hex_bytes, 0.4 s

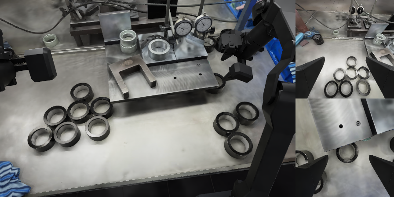R 258 521 455, -33 94 6, 14 -2 99, 86. L -289 338 309, -12 62 78, 99 -1 16, 86. Camera 628, -1 84 54, 100 1 0

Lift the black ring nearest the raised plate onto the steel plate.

72580C8E58D78B66A1000800800800800800800000
